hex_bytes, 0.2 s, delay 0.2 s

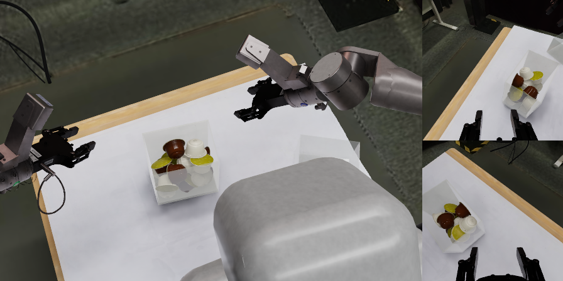R 76 930 552, -56 78 29, 46 0 89, 57. L -259 902 450, 53 57 62, 76 0 -65, 42. Camera 1208, 0 90 44, 100 0 0

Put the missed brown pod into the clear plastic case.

8057F48038008008002A5800800800800800800659
